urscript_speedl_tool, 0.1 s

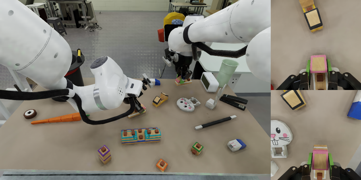R 266 490 716, 1 100 0, -29 0 96, 32. L 31 538 528, 43 87 24, 46 1 -89, 31. Camera 562, 1 62 78, 100 -1 0

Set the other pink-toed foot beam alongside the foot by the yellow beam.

speedl(in_tool([0.000, 0.000, 0.000, 0.00, 0.00, 0.00]), a=5) # right
rq_move(255) # right
speedl(in_tool([-0.001, -0.002, 0.005, 0.00, 0.00, 0.00]), a=5) # left
rq_move(255) # left
